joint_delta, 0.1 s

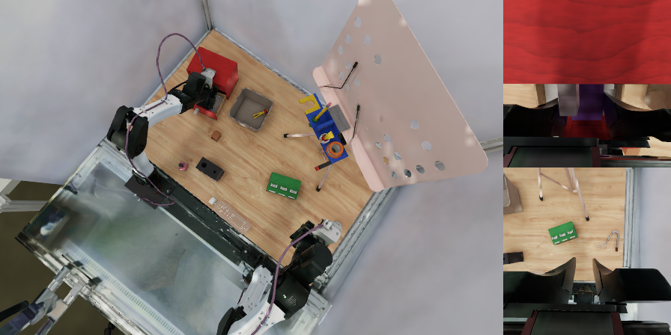R joints -4 53 76 -65 -4 -3, 221 -313 286, 74 1 -67, 1 -100 0, 34. L joints 3 107 67 -10 -5 -6, 448 342 38, 62 12 -78, 19 -98 1, 62. Camera 170 -107 1087, 13 8 -99, 60 -80 1

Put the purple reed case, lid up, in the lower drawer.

R500500500500500500499 L500500500500500500465
